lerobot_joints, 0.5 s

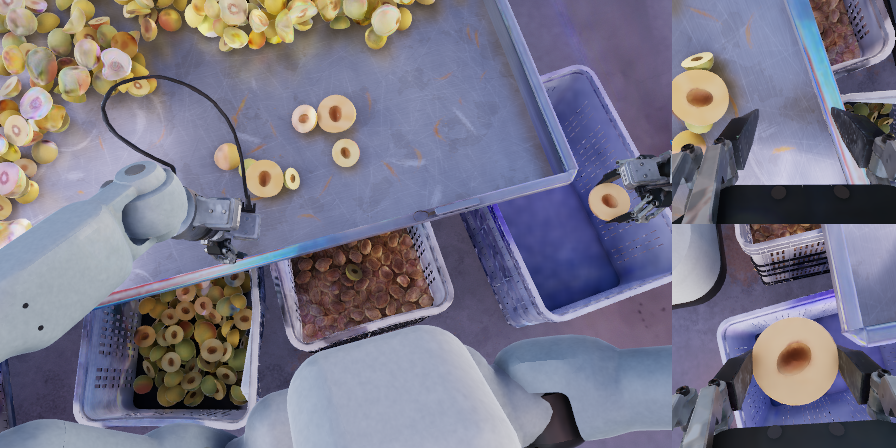R joints -48 -37 -16 95 51 24 -72, 250 -515 504, 3 36 -93, 99 -11 -2, 68. L joints 95 49 -58 -119 -58 14 46, 366 122 490, 3 -28 -96, -94 32 -12, 65. Camera 84 31 1438, 26 -7 -96, -26 -96 0
{"right_j1.pos": -47.6, "right_j2.pos": -37.3, "right_j3.pos": -15.8, "right_j4.pos": 94.7, "right_j5.pos": 50.9, "right_j6.pos": 24.2, "right_j7.pos": -71.8, "right_grip.pos": 67, "left_j1.pos": 95.1, "left_j2.pos": 49.1, "left_j3.pos": -58.3, "left_j4.pos": -118.9, "left_j5.pos": -57.8, "left_j6.pos": 14.5, "left_j7.pos": 46.2, "left_grip.pos": 64}

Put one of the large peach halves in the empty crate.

{"right_j1.pos": -46.4, "right_j2.pos": -31.3, "right_j3.pos": -25.5, "right_j4.pos": 91.3, "right_j5.pos": 44.5, "right_j6.pos": 29.4, "right_j7.pos": -62.5, "right_grip.pos": 65, "left_j1.pos": 102.1, "left_j2.pos": 54.0, "left_j3.pos": -63.6, "left_j4.pos": -109.9, "left_j5.pos": -62.5, "left_j6.pos": 15.5, "left_j7.pos": 46.1, "left_grip.pos": 65}
